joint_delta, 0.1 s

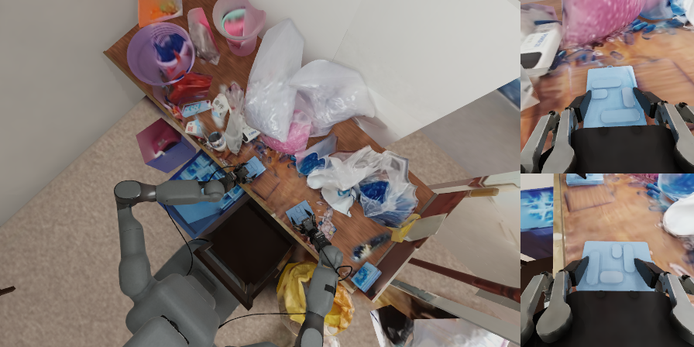R joints 22 53 -78 57 64 -6 -50, 646 -92 21, 19 68 -71, 96 -27 1, 82. L joints -7 -32 59 -98 -101 19 -36, 643 255 19, 70 -7 -71, -10 -99 0, 73. Camera 504 63 1436, 11 10 -99, 70 -71 1

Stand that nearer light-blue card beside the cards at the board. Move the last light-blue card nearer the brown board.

R544492488509477464469459 L491476493488488502465460
